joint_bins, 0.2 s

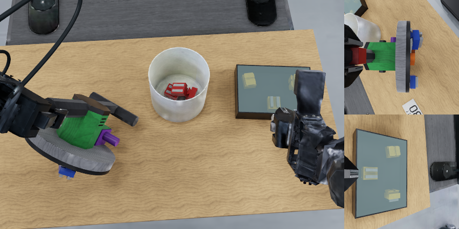R joints 5 -27 7 -113 -54 54 -38, 435 -274 99, 64 -7 -76, -10 -99 0, 0. L joints -117 57 -127 -123 -57 -38 -31, 395 167 283, 31 -25 -92, 58 81 -2, 30. Camera 121 -14 895, 39 -3 -92, -7 -100 0

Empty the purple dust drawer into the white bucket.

128 128 128 128 128 128 128 0 141 145 124 112 94 153 127 0
